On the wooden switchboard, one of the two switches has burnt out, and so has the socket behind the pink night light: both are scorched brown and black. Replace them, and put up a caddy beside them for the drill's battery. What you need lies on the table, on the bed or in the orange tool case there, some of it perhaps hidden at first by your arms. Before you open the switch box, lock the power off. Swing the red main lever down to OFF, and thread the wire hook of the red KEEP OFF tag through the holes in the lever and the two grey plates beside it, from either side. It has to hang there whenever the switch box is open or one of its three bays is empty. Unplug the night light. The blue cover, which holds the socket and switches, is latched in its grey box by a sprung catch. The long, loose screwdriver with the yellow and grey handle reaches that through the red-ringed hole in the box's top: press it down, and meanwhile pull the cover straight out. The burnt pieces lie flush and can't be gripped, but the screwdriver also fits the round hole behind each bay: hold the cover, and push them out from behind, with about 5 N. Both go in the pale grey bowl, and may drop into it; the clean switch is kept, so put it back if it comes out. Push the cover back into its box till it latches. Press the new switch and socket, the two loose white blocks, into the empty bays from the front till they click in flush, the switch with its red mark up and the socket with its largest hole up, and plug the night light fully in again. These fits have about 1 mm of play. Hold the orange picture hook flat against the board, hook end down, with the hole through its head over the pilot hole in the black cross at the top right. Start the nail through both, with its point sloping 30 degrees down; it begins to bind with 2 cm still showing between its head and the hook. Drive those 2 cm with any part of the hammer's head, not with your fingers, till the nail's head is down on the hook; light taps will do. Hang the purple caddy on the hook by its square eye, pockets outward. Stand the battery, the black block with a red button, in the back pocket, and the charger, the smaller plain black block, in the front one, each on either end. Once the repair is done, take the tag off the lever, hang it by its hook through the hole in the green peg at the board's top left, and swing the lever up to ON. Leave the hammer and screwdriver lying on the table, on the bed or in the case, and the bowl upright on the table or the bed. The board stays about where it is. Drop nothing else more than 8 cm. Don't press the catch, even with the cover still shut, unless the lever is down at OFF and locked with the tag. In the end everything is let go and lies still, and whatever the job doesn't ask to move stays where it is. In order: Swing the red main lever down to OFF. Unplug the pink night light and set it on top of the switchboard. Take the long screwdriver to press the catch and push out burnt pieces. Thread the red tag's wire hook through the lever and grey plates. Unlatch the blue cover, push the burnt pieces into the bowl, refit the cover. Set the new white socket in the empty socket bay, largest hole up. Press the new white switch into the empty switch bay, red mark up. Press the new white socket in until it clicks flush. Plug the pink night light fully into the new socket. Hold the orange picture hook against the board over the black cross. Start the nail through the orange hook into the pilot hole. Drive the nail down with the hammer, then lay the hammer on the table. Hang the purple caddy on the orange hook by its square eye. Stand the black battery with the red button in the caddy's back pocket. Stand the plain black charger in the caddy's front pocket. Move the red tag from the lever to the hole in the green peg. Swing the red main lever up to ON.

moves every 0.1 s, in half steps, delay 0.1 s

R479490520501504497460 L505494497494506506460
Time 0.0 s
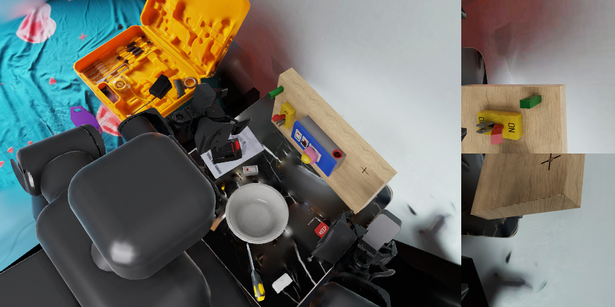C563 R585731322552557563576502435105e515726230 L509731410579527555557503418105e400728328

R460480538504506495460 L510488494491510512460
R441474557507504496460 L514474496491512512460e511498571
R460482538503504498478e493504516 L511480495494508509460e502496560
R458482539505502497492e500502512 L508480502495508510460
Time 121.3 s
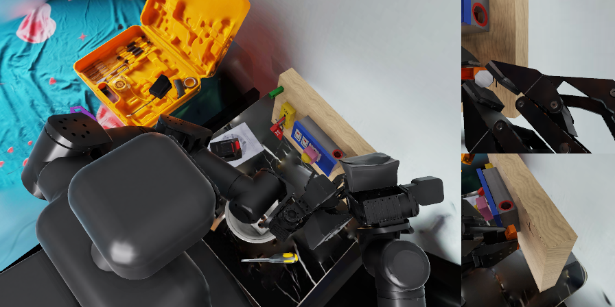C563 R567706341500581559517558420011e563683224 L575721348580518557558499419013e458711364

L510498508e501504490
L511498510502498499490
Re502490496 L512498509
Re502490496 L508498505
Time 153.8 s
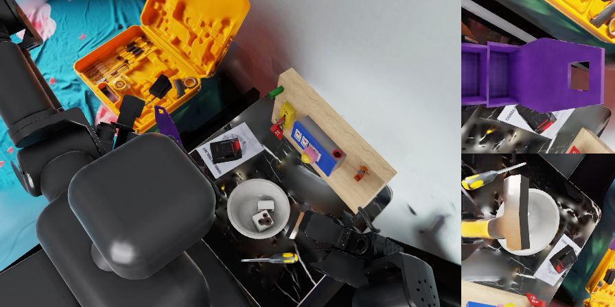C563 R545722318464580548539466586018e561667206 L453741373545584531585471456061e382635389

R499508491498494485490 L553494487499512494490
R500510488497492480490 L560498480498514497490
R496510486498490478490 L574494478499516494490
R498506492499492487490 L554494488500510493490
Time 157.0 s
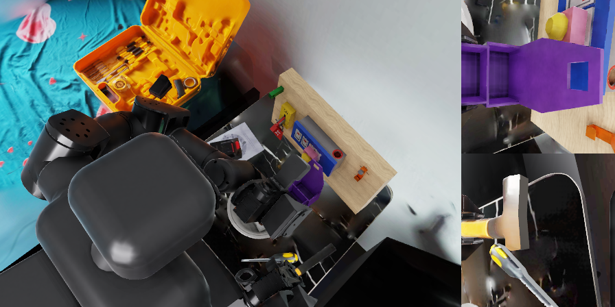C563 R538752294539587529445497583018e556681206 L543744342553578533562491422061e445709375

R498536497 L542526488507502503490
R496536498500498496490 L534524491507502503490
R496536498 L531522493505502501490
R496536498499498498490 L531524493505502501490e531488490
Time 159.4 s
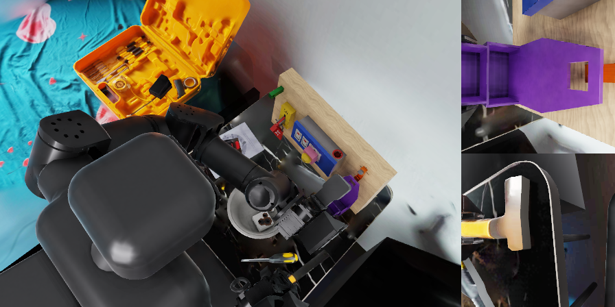C563 R537767293542586529442501582018e553689208 L565755340552576539559501419061e466702367

R501500502500498500526 L513500513
R502498499499500498521 L513498513
R502498499499500498506 L512498509
R498470497502500499500 L512498504
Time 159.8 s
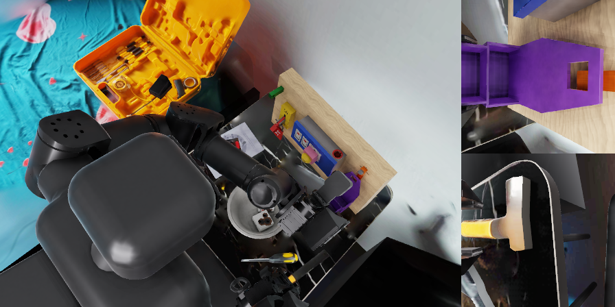C563 R537767293542586529442501581042e553688207 L567755342552576539560500420061e466702367

R495440491503498498500 L510498505
R498446492 L507498503
R520456497509486495500 L505504501
R542456500515474491500 L505510501e508490502
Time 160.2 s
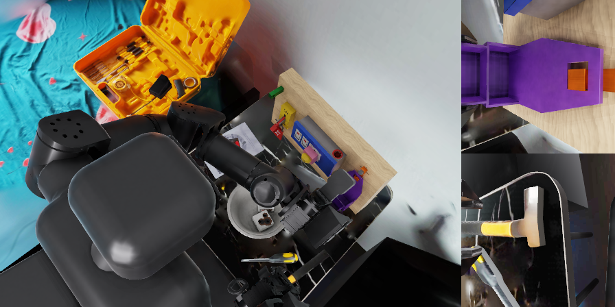C563 R536758293541585533439499579042e553683204 L568755343552576539560500420061e467701367

R562460497516472488500 L504516500e508490502
R563470499516472488500 L503518501
R566474500518470487500 L500510500
R566478497516472488500
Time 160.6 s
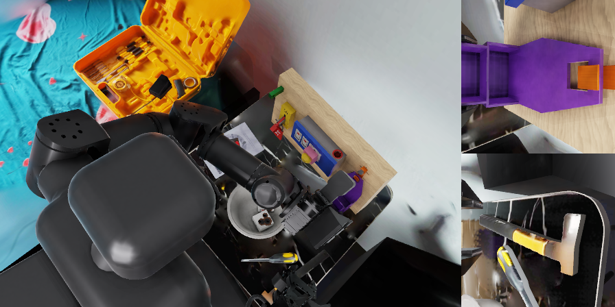C563 R545752295536576554423492563042e552669195 L569758343552576538559500419061e468700367

R567478494515472486500
R566478497515472486500
R568480496516472488500
R567478499516472488500
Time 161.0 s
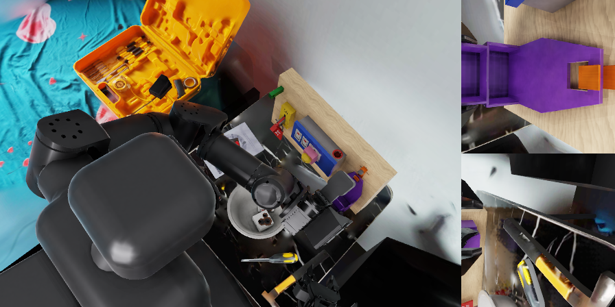C563 R556747296526566571410491542042e549658189 L569758343552576538559500419061e468700367

R568478496516474488500
R567478499518474487500
R548490494508486490500
R536494494505492492500 Le506490506
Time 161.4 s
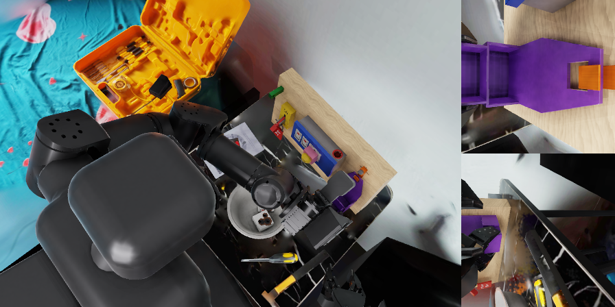C563 R566743296515555582403494522042e547655188 L569758343552576539559500419061e468700367

R526488500509488495500 Le506488506
R535488500509486495500
R533490501509486495500
R526492500506494494500
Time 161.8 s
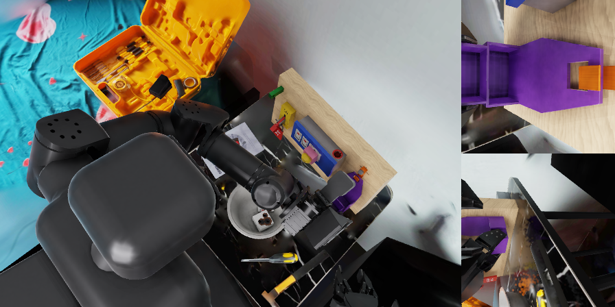C563 R571741296508550587401496512042e547655188 L569758343552576539559500420061e469699368

R521494499504496495500
R518492503505492497500
R522494501504492495500
R522492501504492495500
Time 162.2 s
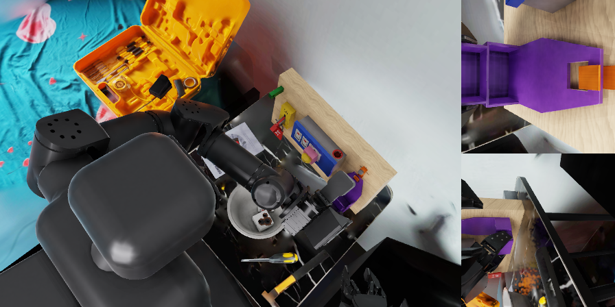C563 R574740296504546589400498506042e548656189 L569758343552576539559500420061e469698368

R517494501503494498500
R520494502505494497500
R518492503505494497500
R517494501504496495500
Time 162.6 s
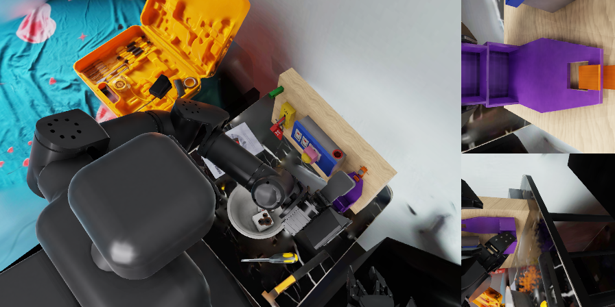C563 R577739297500543590400499500042e549658189 L569758343552576539559500420061e469698368

R512496500 Le505490504
R506498499 Le505490504
hold
hold
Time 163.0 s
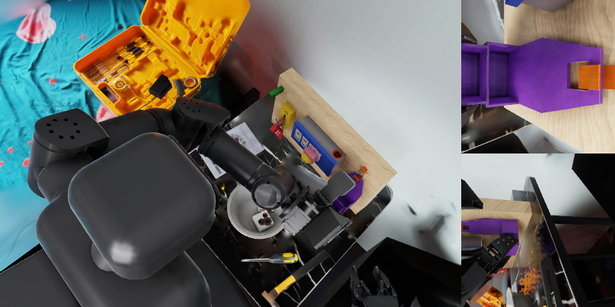C563 R579738297499542591400501498042e549658190 L569758343552576539559500419061e469697368

hold
L500502500500500500519
L500500500500500500519
L500500500500500500517
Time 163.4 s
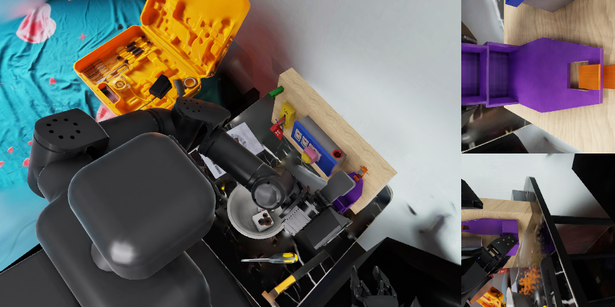C563 R579738297499542591400501498042e549658190 L569758343552576538559500419067e469697369

L500500500500500500506
L484490489
L467480476
L448474476497504502500
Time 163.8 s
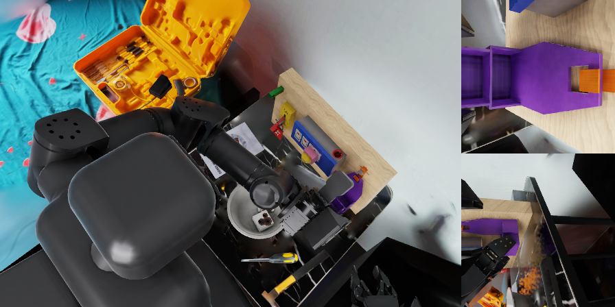C563 R579738297499542591400501498042e549658190 L567757342552576539560500420078e468697370

L438472486493506504500
L444476497493506504500
L450480514491510505500
L448484534491512508500
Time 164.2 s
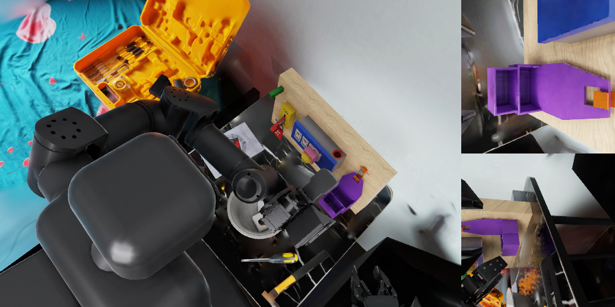C563 R579738297499542591400501499042e549658190 L555752341551579534556499417078e461697377

L450480549492512510500
L469484526494510506500e472468538
L470484528494508506500
L456488536492512510500
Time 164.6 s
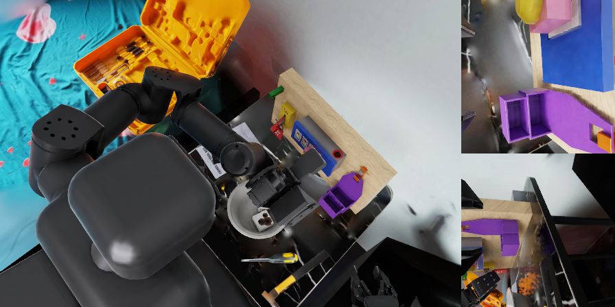C563 R579738297499542591400501499042e549658190 L546750348548584525550497414078e452691387

L450486552492512510500
L469486533494508506500
L467490530495508508500
L455494534492512514500
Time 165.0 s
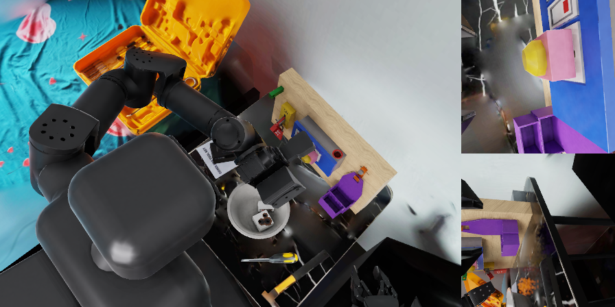C563 R579738297499542591400501499042e549658190 L537748356544588517544496410078e443685394

L448492553493510516500
L471492537496506509500
L468498536496506512500
L456502539493510519500
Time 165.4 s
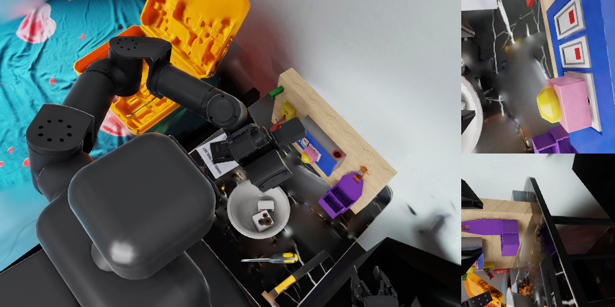C563 R579738297499542591400501499042e549658190 L528747363536593510538495408078e437679398

L448502557495508522500
L470500535497504514500
L469504533497504514500
L453508538495508522500
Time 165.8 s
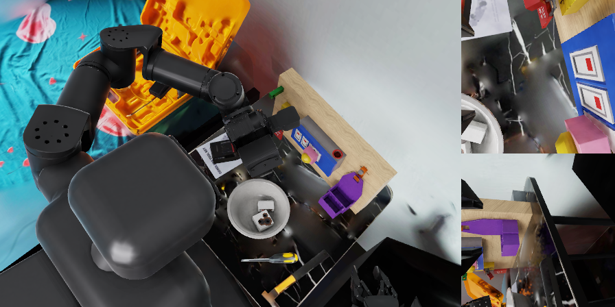C563 R579738297499542591400501499042e549658190 L520748371524597505534496406078e435674400

L453510550497506523500
L455510549496506524500e511494498
L453512545495508526500e515498498
L462510542497506523500
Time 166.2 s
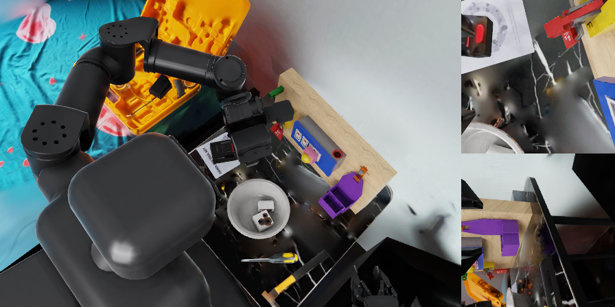C563 R579738297499542591400501499042e549658190 L509750380507600500529498404078e435672400

L480504524498504513500
L482504520499502510500
L480506517497504511500
L481506519497504511500
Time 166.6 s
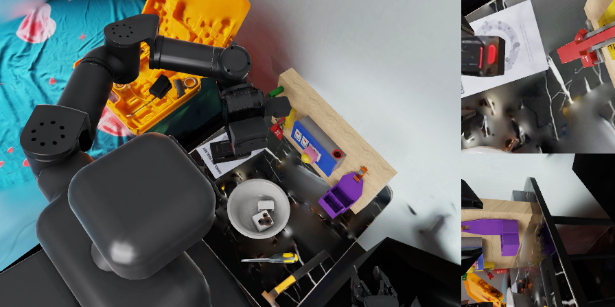C563 R579738297499542591400501499042e549658190 L504751386497600498526499404078e438671400

L485504514498502508500
L488502512500502507500
L489502509500504507500
L491502508499504505500
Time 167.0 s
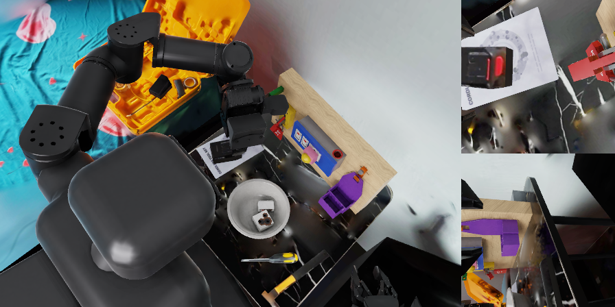C563 R579738297499542591400501499042e549658190 L500752389491600498525500403078e440670400

L489504509499502505500
L490504511499502505500e512482500
L494502506e512480500
L497498507
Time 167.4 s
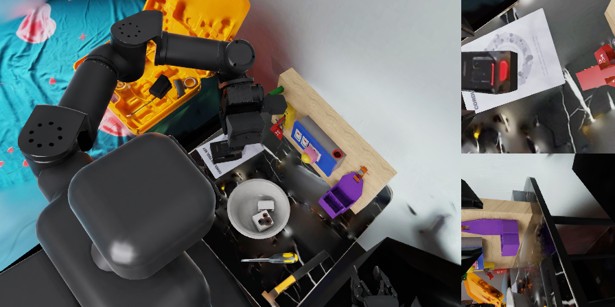C563 R579738297499542591400501499042e549658190 L498753390487599496523499403078e441669400

hold
hold
hold
L501524497
L500544496501502502500
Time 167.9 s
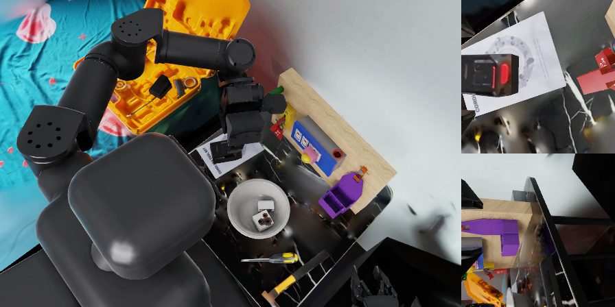C563 R579738297499542591400501499042e549658190 L498753391487599497523500403078e442668400

L498546492
L500536493
L501528497
L500524496e508498498
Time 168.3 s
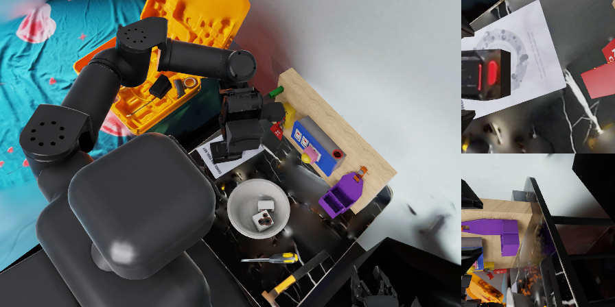C563 R579738297499542591400501499042e549658190 L498761390486599497522500402078e443672398

L501520497e507492500
L498510501
L499510498
L502512499
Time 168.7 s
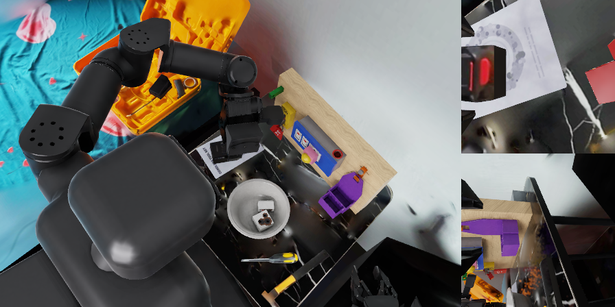C563 R579738297499542591400501499042e549658190 L497765390486599497522500403078e444672398

L499516498
L499516498
L501510497
L501504497e505490501
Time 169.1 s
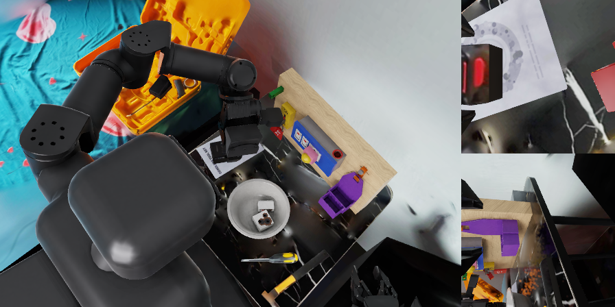C563 R579738297499542591400501499042e549658190 L497767390486599497522500402078e444673398

Le505490501
hold
hold
hold
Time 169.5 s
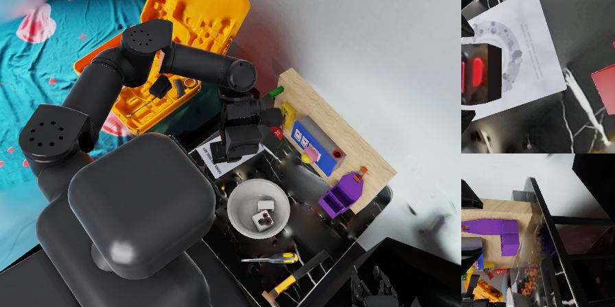C563 R579738297499542591400501499042e549658190 L497768390486599497523500403078e445672398

L501500497500502500460
L501500497500502500460
L502500499500500500460
L500500500500500500460
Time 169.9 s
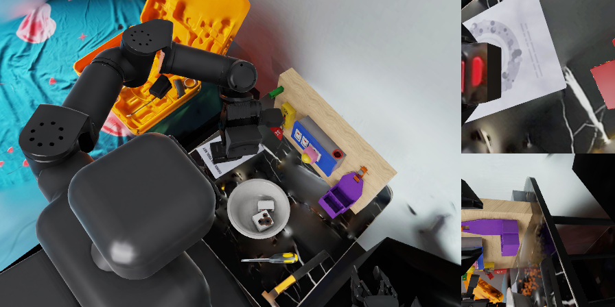C563 R579738297499542591400501499042e549658190 L497768390486599497522500402058e445672398

L500500500500500500460
L500500500500500500460
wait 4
L504456491501500495490
L506412480501500490490
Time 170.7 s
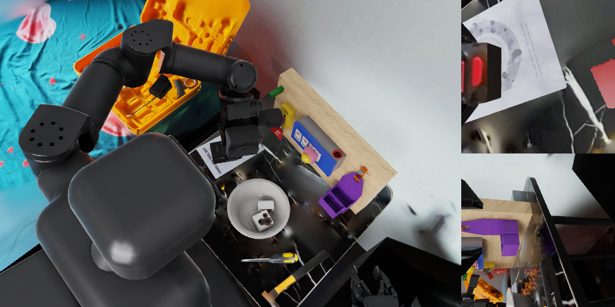C563 R579738297499542591400501499042e549658190 L497766389486599497522501402059e443671398

L520404460502498476490
L527422441503498463490
L532440434502498461490
L541450437504498460490
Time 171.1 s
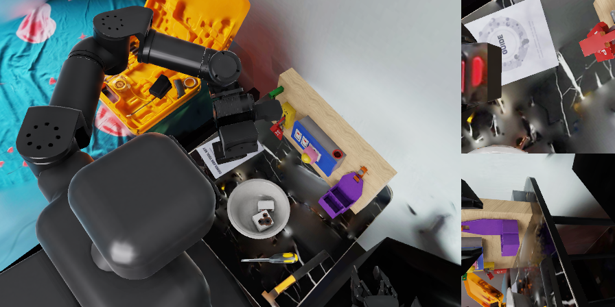C563 R579738297499542591400501499042e549658190 L501750381505600499524498403059e431666402

L549462446504498460490
L552470452502500461490
L533482470501500478490
L534484472501498478490
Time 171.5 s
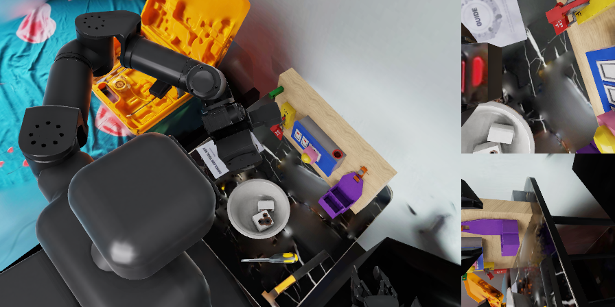C563 R579738297499542591400501499042e549658190 L511743372531595502525494403059e423668403

L553480468503496467490
L533484470500498477490e488526496
L532486471503498477490e493530493
L551480471509494469490
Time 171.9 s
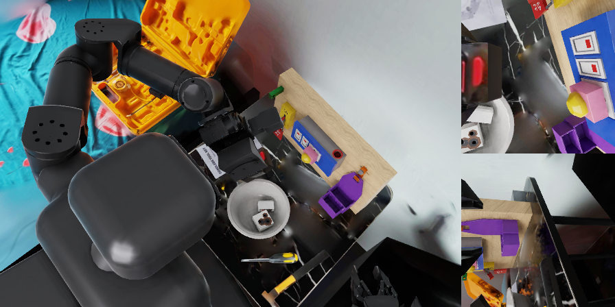C563 R579738297499542591400501499042e549658190 L519741366547588505526492404059e422671402

L533484470504496479490
L532486469504496479490
L551478471512490469490
L556478454512490467490
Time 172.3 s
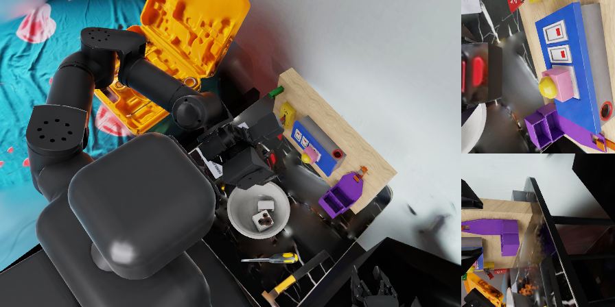C563 R579738297499542591400501499042e549658190 L528737362562577513529493405059e423677400

L552480452513490468490
L549482458514488470490
L549482458514486470490e547566462
L550484463516486472490e549568454
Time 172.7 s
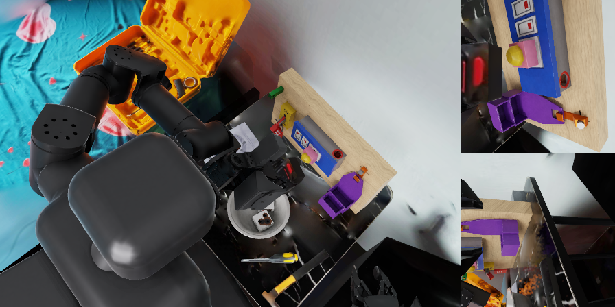C563 R579738297499542591400501499042e549658190 L539732354576558528536497407059e432688395

L551484464516484472490
L556486468517482471490
L558494469517484471490
L564506477517484473490
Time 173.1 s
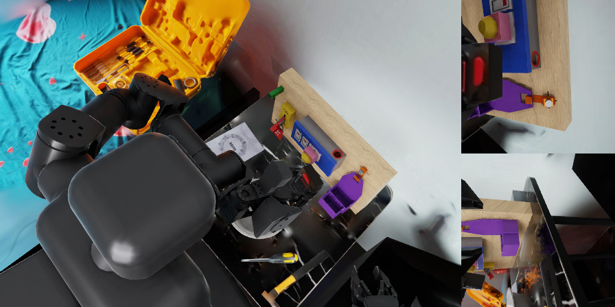C563 R579738297499542591400501499042e549658190 L550728347583536543546499411059e443700384

L566512485518484475490e540560419
L542512493512490485490e515548440
L540518501509490488490
L550510505510490482490
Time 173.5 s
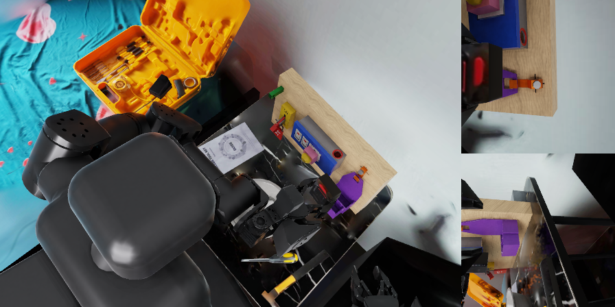C563 R579738297499542591400501499042e549658190 L561730343583518553554501416059e451710371

L549514500509490485490
L533514503508492490490e511526449
L526510508504496495490e499522463
L521510515
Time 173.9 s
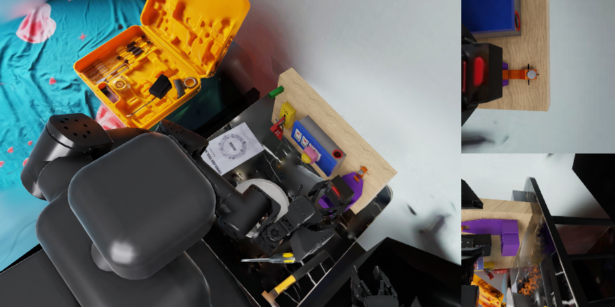C563 R579738297499542591400501499042e549658190 L569732343581507558558501419059e456714362

L519502516
L516500511
L517498508
L515498509
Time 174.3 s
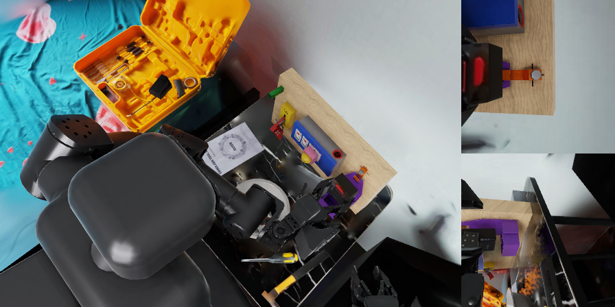C563 R579738297499542591400501499042e549658190 L573733346581507559559501419059e456715359

L514498508e501506486
L514498508501500497490e500508484
L509498506
L505498504
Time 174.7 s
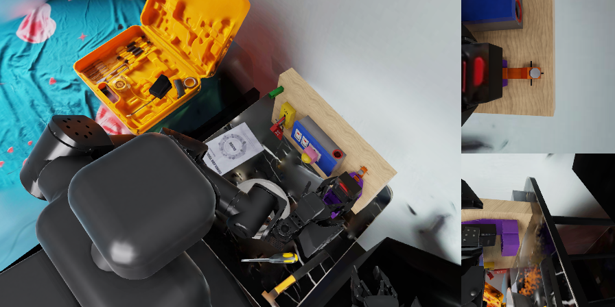C563 R579738297499542591400501499042e549658190 L575734347581507559559501419059e457715357

L503496501
L502494499
L502494499
L502494499
L502494499
L502494499
L502494499
L502496499
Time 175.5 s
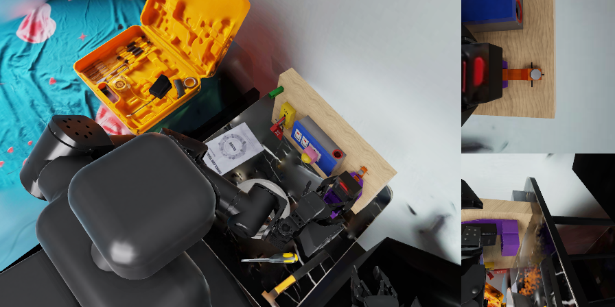C563 R579738297499542591400501499042e549658190 L575734348581507559559501419059e457715357

hold
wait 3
L504506502501500497490
L508512505
L503514505
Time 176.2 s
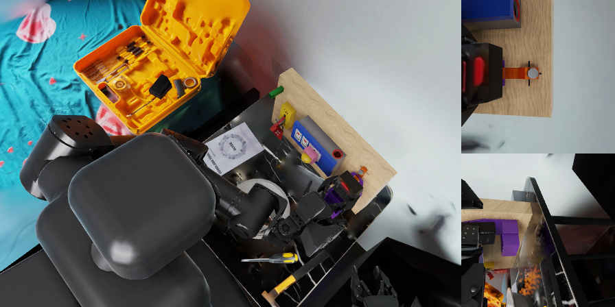C563 R579738297499542591400501499042e549658190 L576734348581505559559500419059e457716357

L499510503
L500510500
L500514500498500501490
L500514500
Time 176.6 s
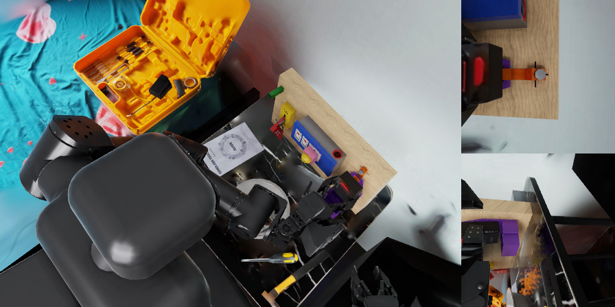C563 R579738297499542591400501499042e549658190 L576736348581505559559500419059e457716356

L500516500497500502490
L500516500
L501514502499498503490
L501508502
